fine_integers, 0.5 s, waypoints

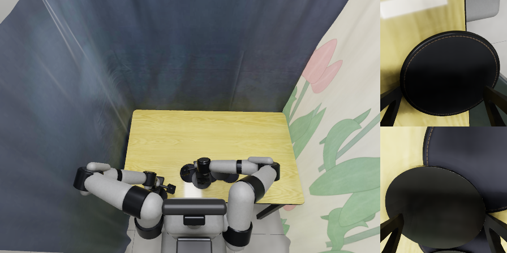R 282 -43 22, -13 -2 -99, 98 16 -13, 89. L 185 205 20, -16 3 -99, -97 17 16, 90. Camera -124 1 1249, 51 1 -86, 0 -100 -1
28154,-4310,2224,-19711,-23244,1485,8893,18487,20544,1973,19488,-23220,-1950,9000

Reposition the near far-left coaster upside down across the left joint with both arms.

23620,-5319,2215,-19757,-23301,1368,8974,18469,20546,1969,19464,-23232,-1948,8968
